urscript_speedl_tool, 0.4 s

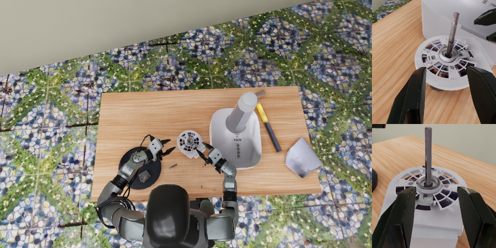R 56 1028 256, -71 14 69, 69 0 72, 37. L -81 998 261, 81 34 48, 52 -4 -85, 36. Camera 1169, -1 94 34, 100 1 0

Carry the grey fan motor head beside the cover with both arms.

speedl(in_tool([0.000, 0.000, 0.000, 0.00, 0.00, 0.00]), a=5) # right
rq_move(137) # right
speedl(in_tool([0.024, 0.004, 0.044, -0.11, 0.12, 0.08]), a=5) # left
rq_move(139) # left
